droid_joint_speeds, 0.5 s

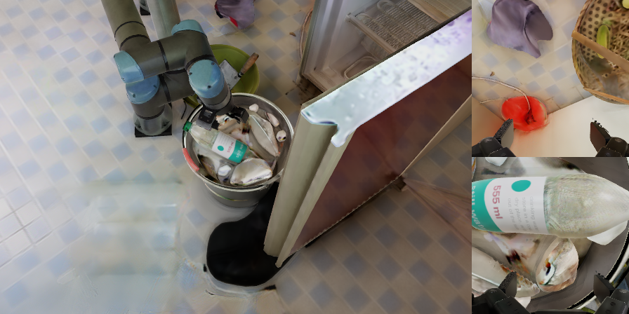R joints 19 -113 110 -75 -77 -131, 270 -498 314, 15 27 -95, -86 51 2, 88. L joints 73 -126 111 -105 -83 -15, 377 366 443, 50 -1 -87, -1 100 -2, 87. Camera 248 -1149 1339, 3 44 -90, 100 -7 0

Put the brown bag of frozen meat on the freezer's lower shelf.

[0.02, -0.04, 0.13, -0.09, 0.00, 0.02, 0.00, 0.00, 0.00, 0.00, 0.00, 0.00, 0.00, 0.01]
